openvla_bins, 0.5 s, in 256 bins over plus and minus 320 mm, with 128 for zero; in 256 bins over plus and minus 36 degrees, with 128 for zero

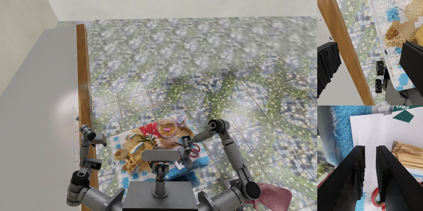R 190 442 1323, 2 55 83, -40 -76 51, 13. L -432 289 1252, 2 52 85, 100 -3 -1, 72. Camera 1411, -1 -56 -83

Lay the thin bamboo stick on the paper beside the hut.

128 124 123 129 129 128 255 128 128 128 128 128 128 254
